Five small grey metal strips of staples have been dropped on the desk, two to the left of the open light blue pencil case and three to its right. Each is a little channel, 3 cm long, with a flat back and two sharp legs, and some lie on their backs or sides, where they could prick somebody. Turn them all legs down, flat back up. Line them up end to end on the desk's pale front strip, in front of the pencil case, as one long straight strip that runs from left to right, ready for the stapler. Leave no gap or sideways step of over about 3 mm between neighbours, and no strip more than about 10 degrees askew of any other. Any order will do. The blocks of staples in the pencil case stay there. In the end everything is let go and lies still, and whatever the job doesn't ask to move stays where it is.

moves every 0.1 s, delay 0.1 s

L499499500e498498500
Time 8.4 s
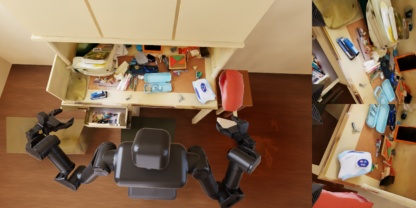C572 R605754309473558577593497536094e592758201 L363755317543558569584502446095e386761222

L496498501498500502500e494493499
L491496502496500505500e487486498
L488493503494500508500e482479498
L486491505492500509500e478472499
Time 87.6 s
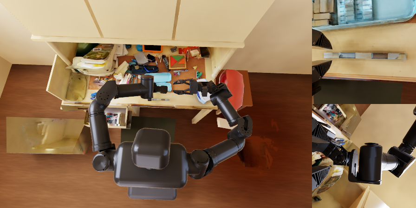C572 R525737354400509500494436576041e614730279 L488802358500600500497500400020e429702320

hold
L491484497
L481467493
L477458495
L478458494
L478459493
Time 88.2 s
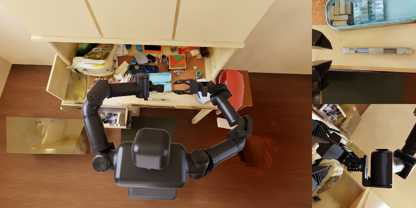C572 R525737354400509500494436576041e614730279 L480790356500600499497499400020e421694317

L477459494
L477459493
L477459494
L486476497
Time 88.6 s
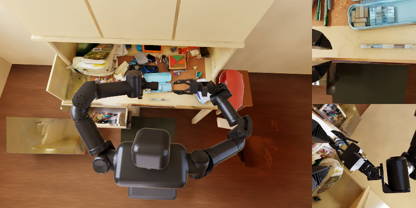C572 R525737354400509500494436576041e614730279 L471773352500600499497499400020e412684312

L496492501
hold
hold
hold
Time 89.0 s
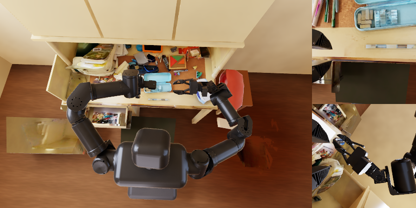C572 R525737354400509500494436576041e614730279 L469769352500600500497500400020e409681309

hold
hold
hold
hold
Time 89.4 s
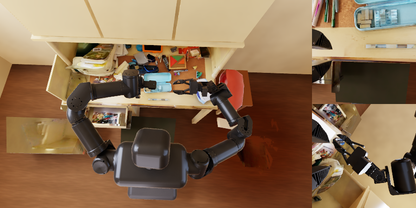C572 R525737354400509500494436576041e614730279 L469769352500600500497500400020e409681309

hold
hold
hold
hold
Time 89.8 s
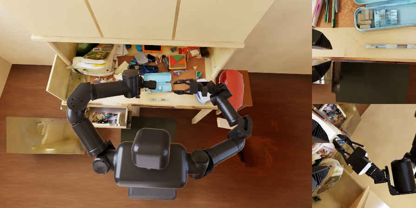C572 R525737354400509500494436576041e614730279 L469769352500600500497500400020e409681309

hold
hold
